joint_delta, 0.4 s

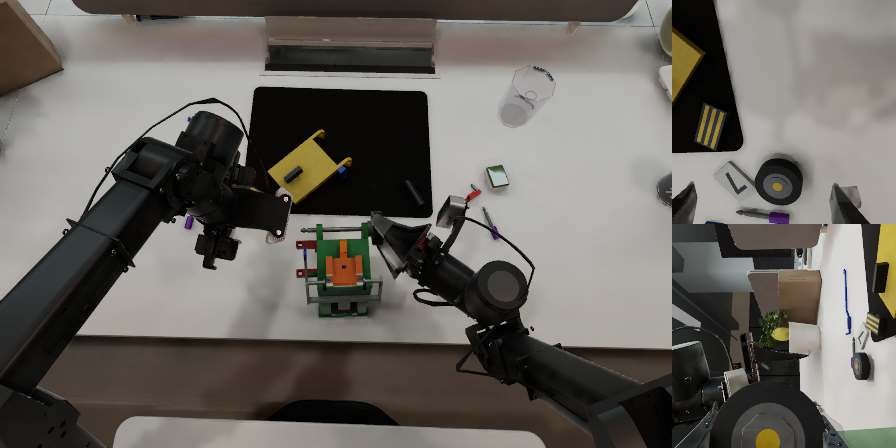R joints 21 100 32 68 -34 90, 362 -60 157, 58 82 -1, -2 -1 -100, 50. L joints -20 109 96 -65 2 79, 386 157 122, 16 -12 -98, -97 14 -18, 66. Camera 143 -4 756, 35 1 -94, 4 -100 0

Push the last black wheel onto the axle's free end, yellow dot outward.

R500500500500500500459 L502617528483328601501
